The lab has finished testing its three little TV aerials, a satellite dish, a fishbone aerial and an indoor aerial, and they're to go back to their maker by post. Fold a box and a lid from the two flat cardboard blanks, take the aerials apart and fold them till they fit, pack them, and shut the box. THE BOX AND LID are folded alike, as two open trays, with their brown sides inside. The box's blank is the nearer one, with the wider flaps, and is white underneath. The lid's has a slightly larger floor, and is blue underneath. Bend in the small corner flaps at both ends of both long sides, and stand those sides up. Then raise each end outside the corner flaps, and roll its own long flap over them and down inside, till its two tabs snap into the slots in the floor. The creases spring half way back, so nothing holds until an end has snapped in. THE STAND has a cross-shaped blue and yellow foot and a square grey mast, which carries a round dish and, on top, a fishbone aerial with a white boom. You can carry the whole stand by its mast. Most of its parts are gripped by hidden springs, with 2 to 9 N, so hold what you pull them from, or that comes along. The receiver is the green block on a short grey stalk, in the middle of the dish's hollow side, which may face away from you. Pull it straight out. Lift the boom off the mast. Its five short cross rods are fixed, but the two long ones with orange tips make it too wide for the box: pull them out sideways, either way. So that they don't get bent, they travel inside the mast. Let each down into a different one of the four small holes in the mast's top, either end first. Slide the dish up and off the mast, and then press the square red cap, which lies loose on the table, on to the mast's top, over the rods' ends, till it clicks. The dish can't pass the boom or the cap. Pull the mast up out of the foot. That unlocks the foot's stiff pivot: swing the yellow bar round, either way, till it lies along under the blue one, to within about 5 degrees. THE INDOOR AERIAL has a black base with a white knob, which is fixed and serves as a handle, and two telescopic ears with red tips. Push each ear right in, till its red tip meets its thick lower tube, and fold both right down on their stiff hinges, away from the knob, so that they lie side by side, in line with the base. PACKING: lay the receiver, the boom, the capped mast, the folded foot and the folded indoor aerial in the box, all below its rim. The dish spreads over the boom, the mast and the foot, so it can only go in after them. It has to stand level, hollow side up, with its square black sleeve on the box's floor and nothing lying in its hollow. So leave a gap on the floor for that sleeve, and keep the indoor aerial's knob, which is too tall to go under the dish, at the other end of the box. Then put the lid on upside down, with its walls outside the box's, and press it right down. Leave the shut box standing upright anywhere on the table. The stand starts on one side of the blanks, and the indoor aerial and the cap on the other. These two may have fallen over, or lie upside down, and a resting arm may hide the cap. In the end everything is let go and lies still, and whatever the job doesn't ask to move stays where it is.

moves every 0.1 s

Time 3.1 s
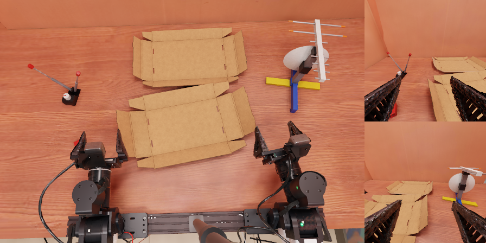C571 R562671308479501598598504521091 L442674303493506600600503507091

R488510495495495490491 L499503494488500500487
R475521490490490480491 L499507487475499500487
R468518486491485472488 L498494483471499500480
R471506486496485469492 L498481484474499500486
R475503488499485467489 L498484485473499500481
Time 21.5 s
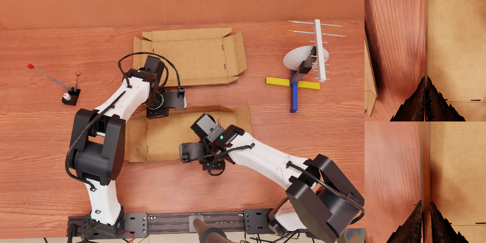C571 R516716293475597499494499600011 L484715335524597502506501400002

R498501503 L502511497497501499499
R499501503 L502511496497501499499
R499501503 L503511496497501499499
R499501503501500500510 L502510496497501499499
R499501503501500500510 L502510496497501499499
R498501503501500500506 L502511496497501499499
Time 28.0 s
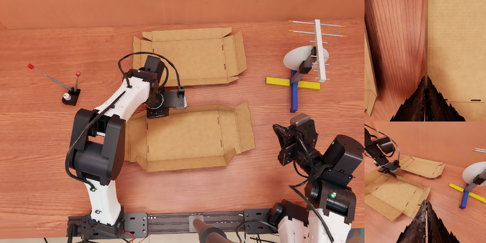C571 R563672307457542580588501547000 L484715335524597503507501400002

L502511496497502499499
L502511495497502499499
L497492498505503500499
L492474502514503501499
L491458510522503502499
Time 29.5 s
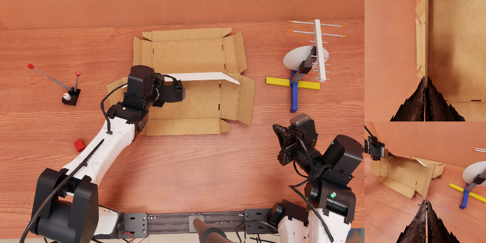C571 R563672307457542580588501547000 L483680350524556579503581442002

L492485471528497506499
L492493460528496506499
L491500456526496506499
L490510453524495506499
L490516450524494506499
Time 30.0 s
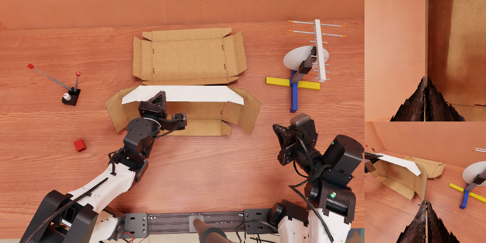C571 R563672307457542580588501547000 L484675332526512596502599487002

L490517468513493506499
L489521487500493507499
L488512500498493505499
L490504502499494503499
L491504502499495503499
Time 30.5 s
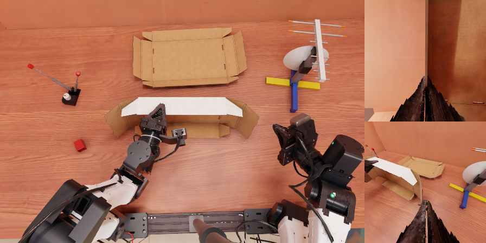C571 R563672307457542580588501547000 L484678326524507597499600493002

L492503502499495503499
L492503502499496503499
L492503502499496503499
L493503502499496503499
L493503502499496503499
L493503502499496503499
L493503502499496502499
L493503502499496503499
L493503502499496502499
L493503502499496502499
L493503502499496502499
L493503502499496502499
L493503502499496503499
L494503502500496502499
L495502502500497502499
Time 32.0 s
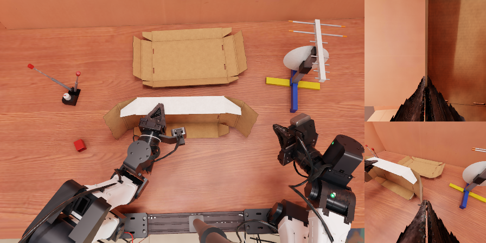C571 R563672307457542580588501547000 L483678326522507597499600493002

L496503502500498502499
L497502501
L498502501
L499502501
L498502501
R486496503496498498500 L498505497
R474492505493496496500 L498507493501499502499
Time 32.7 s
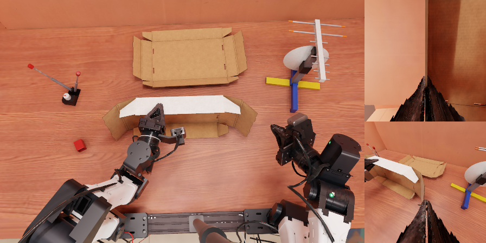C571 R560672307455545577587501550000 L482679326520506598499600494002

R470487508491497496500 L497509491501498501499
R485485509494502496500 L498510493
R490487509495504497500 L498511494
R490488507495503497500 L498512494
R488486507496502497500 L498512493
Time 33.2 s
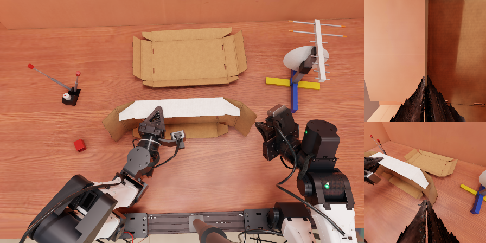C571 R550671309453554570584503554000 L482678323520503598499600497002

R490486506498502497500 L498513494498499501499
R492486505498502498500 L498514494
R493487505 L498514495497499501499
R493486505499501499500 L498514495496499501499
R493487504 L498515495496499500499
